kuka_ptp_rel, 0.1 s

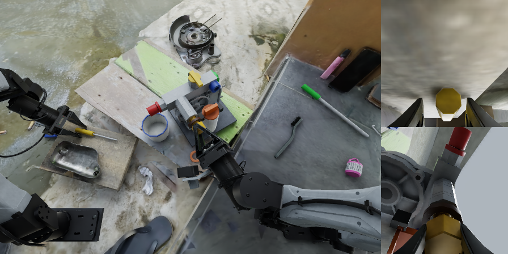R joints 73 98 22 75 42 -115, 217 -24 288, 86 51 -1, -21 38 90, 28. L joints 24 129 75 -60 26 -46, 293 398 93, -16 -55 -82, 97 -25 -1, 37. Camera 54 0 692, 39 0 -92, 0 -100 0

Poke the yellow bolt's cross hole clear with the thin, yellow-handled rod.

R: GRIP(0.0)
L: PTP_REL {A1 -0.02, A2 0.04, A3 0.08, A4 0.00, A5 0.02, A6 -0.04}
L: GRIP(36.4)
